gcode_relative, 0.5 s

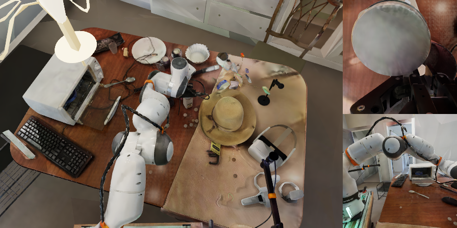R 792 -222 35, 17 -6 -98, 1 100 -6, 17. Camera 39 -172 1251, 45 1 -89, -1 -100 -1

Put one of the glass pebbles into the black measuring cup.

G91 G1 X0.5 Y0.3 Z0.0 A0.0 B0.0 C0.0 S0.0
